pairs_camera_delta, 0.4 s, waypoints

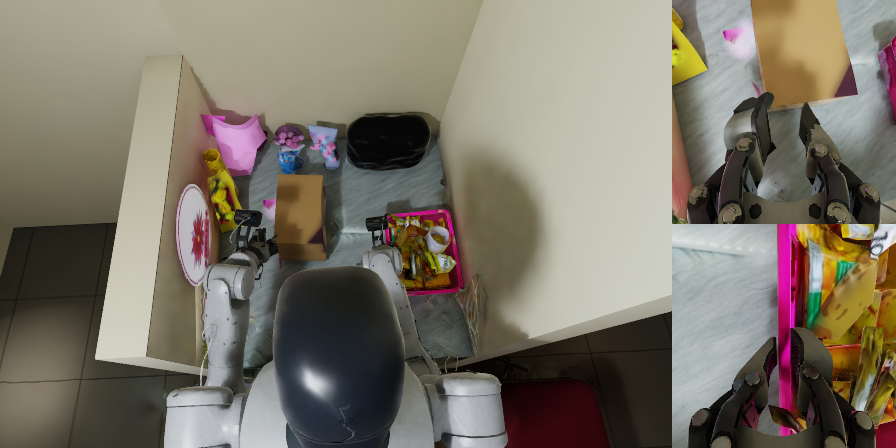R 173 86 1382, 18 -10 98, 97 -14 -20, 11. L -188 40 1189, 24 -38 89, 97 7 -23, 22. Camera 1384, -2 -38 -92

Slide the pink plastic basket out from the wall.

R: position x=-5 y=-1 z=+2 rotation rx=-0.1 ry=+0.0 rz=-0.1 grip=-11 | L: position x=+0 y=+0 z=+0 rotation rx=+0.1 ry=-0.1 rz=+0.0 grip=-1
